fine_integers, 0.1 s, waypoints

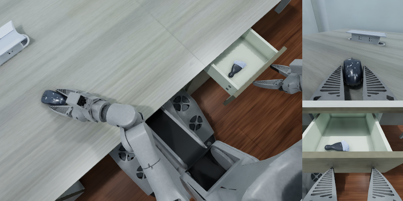R 136 -486 -92, 64 -1 -77, 0 -100 0, 106. L 608 245 15, 81 45 -38, 49 -87 0, 58. Camera 197 134 816, 20 -18 -96, -67 -74 0
13626,-48584,-9150,29502,-47,10640,10650,60805,24490,1525,-23180,-6035,-15604,5822

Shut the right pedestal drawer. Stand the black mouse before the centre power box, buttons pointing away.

14742,-48488,-9162,29501,-45,10677,10814,60749,24453,1571,-23193,-5989,-15726,1708
